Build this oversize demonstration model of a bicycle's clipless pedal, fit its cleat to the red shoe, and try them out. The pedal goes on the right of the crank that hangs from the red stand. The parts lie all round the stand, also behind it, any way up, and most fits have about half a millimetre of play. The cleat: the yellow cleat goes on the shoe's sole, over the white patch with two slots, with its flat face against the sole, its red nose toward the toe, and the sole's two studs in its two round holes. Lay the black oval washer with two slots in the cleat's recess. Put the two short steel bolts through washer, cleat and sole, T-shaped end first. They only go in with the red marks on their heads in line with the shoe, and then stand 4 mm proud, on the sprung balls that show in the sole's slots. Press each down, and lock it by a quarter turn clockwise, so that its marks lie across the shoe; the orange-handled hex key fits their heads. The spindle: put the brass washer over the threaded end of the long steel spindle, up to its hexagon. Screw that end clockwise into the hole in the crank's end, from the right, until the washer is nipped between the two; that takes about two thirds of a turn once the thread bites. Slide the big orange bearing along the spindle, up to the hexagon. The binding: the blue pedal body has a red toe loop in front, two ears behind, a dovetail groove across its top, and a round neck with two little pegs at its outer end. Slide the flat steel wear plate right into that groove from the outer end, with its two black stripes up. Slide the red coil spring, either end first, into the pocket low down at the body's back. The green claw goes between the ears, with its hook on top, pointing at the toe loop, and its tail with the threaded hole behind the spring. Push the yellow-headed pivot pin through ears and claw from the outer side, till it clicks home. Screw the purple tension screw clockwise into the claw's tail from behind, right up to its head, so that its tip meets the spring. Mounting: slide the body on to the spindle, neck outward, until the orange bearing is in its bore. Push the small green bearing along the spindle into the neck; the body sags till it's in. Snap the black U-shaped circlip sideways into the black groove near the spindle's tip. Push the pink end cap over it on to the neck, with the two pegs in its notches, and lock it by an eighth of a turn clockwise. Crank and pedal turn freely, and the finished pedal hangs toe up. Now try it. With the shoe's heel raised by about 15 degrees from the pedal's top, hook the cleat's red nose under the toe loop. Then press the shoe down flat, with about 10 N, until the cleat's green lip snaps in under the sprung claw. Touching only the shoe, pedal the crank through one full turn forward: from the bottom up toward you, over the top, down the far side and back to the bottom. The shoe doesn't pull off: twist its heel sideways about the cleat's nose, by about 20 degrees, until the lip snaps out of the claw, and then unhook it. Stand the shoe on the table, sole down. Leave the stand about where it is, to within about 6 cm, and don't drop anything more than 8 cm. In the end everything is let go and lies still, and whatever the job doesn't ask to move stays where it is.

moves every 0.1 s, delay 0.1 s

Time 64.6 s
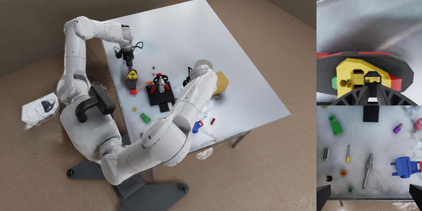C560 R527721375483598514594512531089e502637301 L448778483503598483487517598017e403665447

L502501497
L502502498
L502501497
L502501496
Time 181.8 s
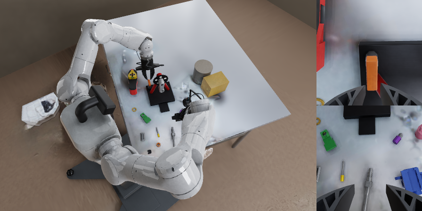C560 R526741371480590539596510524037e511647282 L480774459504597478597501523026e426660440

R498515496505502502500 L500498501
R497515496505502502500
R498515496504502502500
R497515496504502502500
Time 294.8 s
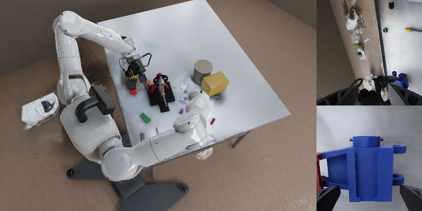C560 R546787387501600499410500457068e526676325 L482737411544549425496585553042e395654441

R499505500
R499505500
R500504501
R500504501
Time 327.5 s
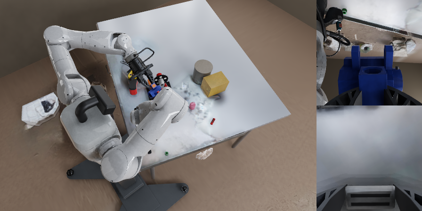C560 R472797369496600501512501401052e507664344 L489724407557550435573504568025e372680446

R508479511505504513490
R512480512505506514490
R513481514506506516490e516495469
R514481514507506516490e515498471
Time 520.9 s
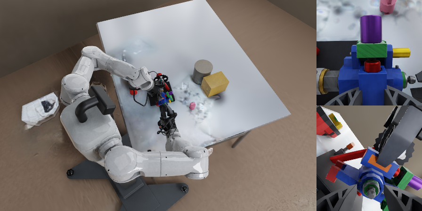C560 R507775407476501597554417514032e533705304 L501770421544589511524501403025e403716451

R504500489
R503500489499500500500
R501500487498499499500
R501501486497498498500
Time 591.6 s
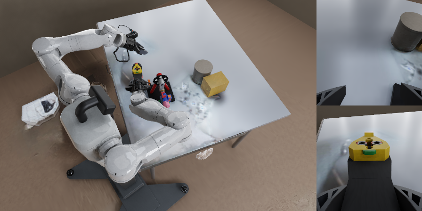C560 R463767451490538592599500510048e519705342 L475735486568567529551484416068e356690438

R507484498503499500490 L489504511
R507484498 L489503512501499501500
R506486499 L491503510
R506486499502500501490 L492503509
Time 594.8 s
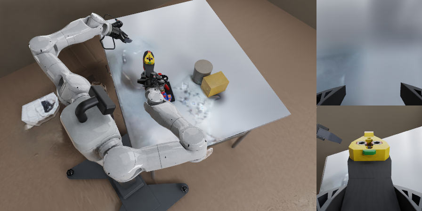C560 R482738444488524596597524507048e531695318 L448741519562570536555494417068e354687436

R500494500500503515490
R500495501500504515490
R500495501500504515490
R499495500498506529490
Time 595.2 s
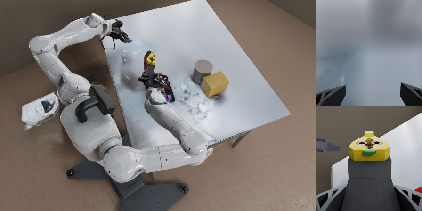C560 R483737443488523596590544501048e531701316 L448741519562570536555494417068e354687436

R499496500496509543490
R501496501495511548490
R501495502496512548490e495530492
R501494502496512547490e494530493
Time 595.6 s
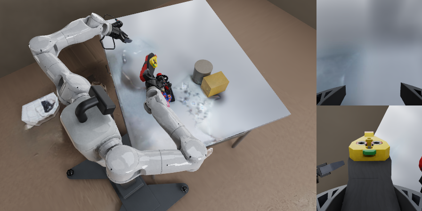C560 R482738443487524596546587485048e531712313 L448741519562570536555494417068e354687436

R501495501495511546490
R504494500498508535490
R506493500500506523490
R506493499500505519490
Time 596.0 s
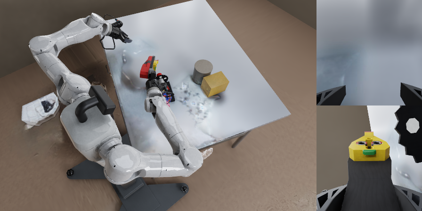C560 R482737443486523596493597476048e528723310 L448741519562570536555494417068e354687436

R505493499500504519490e486530492
R508491498501503513490e486529490
R511488497503501507490
R512487496504500504490
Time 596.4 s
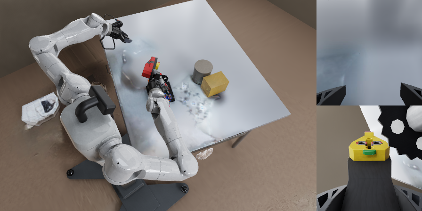C560 R485736442487521597467591475048e523733306 L448741519562570536555494417068e354687436

R513490495504501505490e492513489
R513490495503501505490e489517490
R511490496503501504490
R511488497504500502490
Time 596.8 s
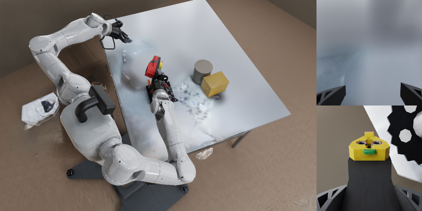C560 R490733440486517598461590479048e521738301 L448741519562570536555494417068e354687436

R512490496504500501490
R514490496504501501490e490513493
R513490495503500501490e488516494
R512489496504500501490
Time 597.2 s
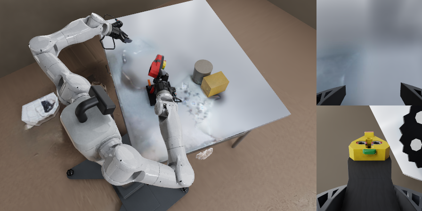C560 R495731438486514598460590482048e519740299 L448741519562570536555494417068e354687436

R513488496504500500490
R513490495504500500490
R511491496503500501490e490511497
R511492497503500501490e488514499
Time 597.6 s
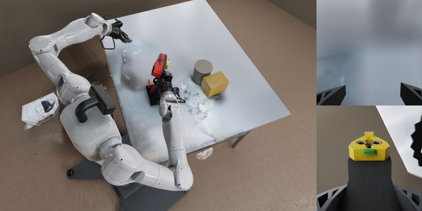C560 R500728436485510598460590485048e518742296 L448741519562570536555494417068e354687436

R510490497504500501490
R511490497503500501490
R510491497503500501490
R509492497e491510500
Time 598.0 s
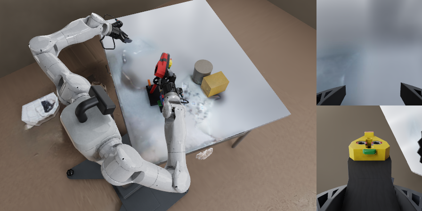C560 R504725435484506599459590488048e515745295 L448741519562570536555494417068e354687436

R507492497503500500490e489512502
R506491498503500501490
R506492498
R505493498502500501490
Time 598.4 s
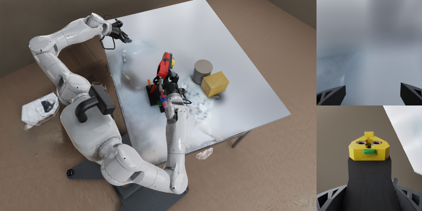C560 R507724433484505599459590489048e512747295 L448741519562570536555494417068e354687436

R505493498e491509503
R505494498503500500490e489511504
R504493499503500501490
R503494500
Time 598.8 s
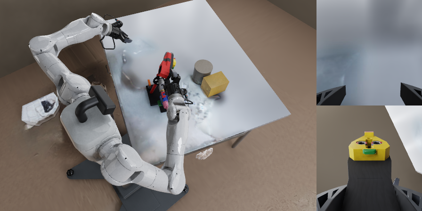C560 R509723432484503599459591491048e510750295 L448741519562570536555494417068e354687436

R502494500
R502493499502499500490e492507505
R503493499e490509506
R503493500503500501490
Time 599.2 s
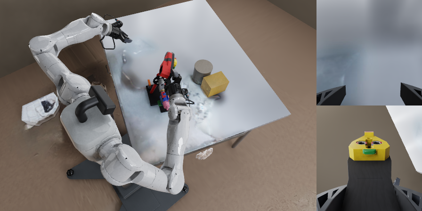C560 R510722432484503599459591491048e509751296 L448741519562570536555494417068e354687436

R502494500
R502494499
R503494499
R503494499e493506504
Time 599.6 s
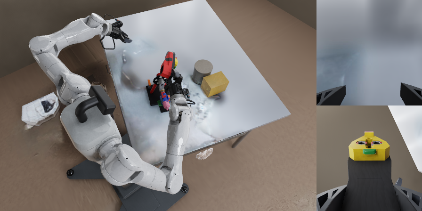C560 R511722432484501599458591492048e508752296 L448741519562570536555494417068e354687436

R503494499502500500490e491507505
R502493499503500501490
R501495500
R500495500
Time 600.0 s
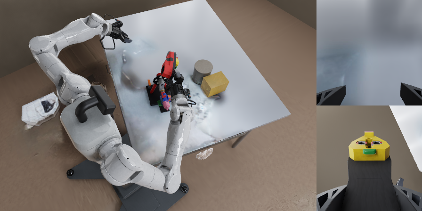C560 R513721431484500599458591493048e506753297 L448741519562570536555494417068e354687436

R499495500
R499495500
R499495500
R499495500
R499496500
R499497500
R500498500
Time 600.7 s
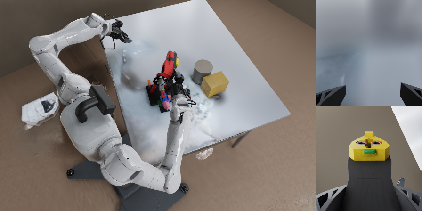C560 R513721431484500599458591494048e506754297 L448741519562570536555494417068e354687436

R500498501
hold
hold
hold
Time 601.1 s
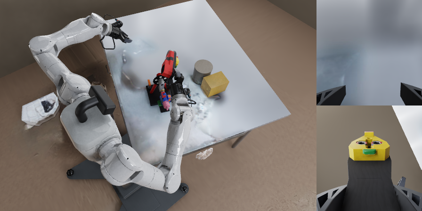C560 R512720431484499599458591494048e506754298 L448741519562570536555494417068e354687436

hold
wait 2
L500500500505506503515
L500500500509511506515
L500500501517519510508
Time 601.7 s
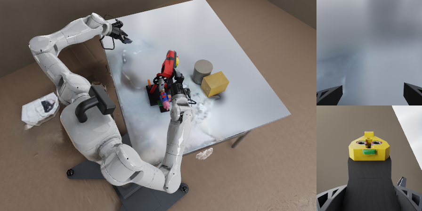C560 R513720431484499599458591494048e506753298 L448741519562570536550500413079e354687436

L500500501525527514500
L499502500528531517500
L499502499529533518500
L499502499529534518500
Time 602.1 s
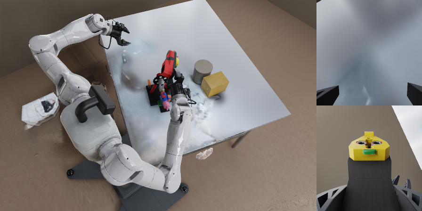C560 R513720431484499599458591494048e506753298 L448741519562569537507541409083e354685436

L499502499529533517500
L499502500530533517500
L499502500530534518500
L501500497521524512500
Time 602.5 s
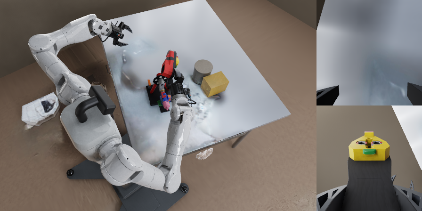C560 R513720431484499599458591494048e506753298 L448741519562570536452570447083e354684436

L504499496512513506500e500492498
L505499493510512505500
L504500492510512506500
L506499491506508503500
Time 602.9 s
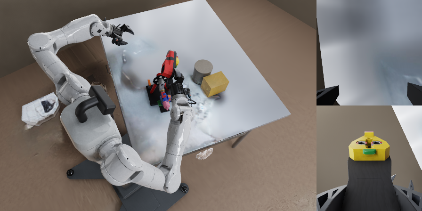C560 R513720431484499599458591494048e506753298 L450741517563569536435572476083e354682436

L509497489502504499500
L509497489501503499500
L508497489501502499500
L509495489502502499500
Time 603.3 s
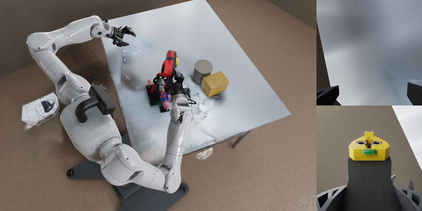C560 R513720431484499599458591494048e506753298 L453740512565568534433572484083e354680435

L509496489501502499500
L507497491501502499500
L508496491
L508496490500501499500
